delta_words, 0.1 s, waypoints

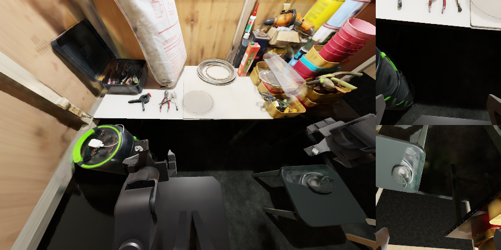R 510 362 135, 41 90 13, -31 0 95, 99. L -108 376 98, -8 64 76, 99 0 11, 99. Base. Camera 568, 2 86 51, 100 -2 0

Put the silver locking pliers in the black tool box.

R left 1 tipaway 1 L right 0 tipaway 0 B529507500
